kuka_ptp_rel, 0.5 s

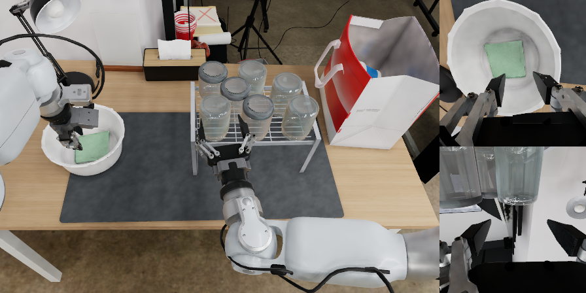R joints 26 56 -77 112 -101 -18 -69, 644 -35 280, 99 14 7, -14 99 0, 87. L joints 127 73 -41 -44 -73 1 59, 705 334 120, 21 1 -98, -97 -9 -21, 46. Camera 153 14 857, 58 -6 -81, -5 -100 4

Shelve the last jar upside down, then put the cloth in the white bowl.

R: GRIP(87.8)
L: PTP_REL {A1 -3.41, A2 -0.18, A3 0.48, A4 -2.11, A5 0.11, A6 0.32, A7 1.23}
L: GRIP(45.8)
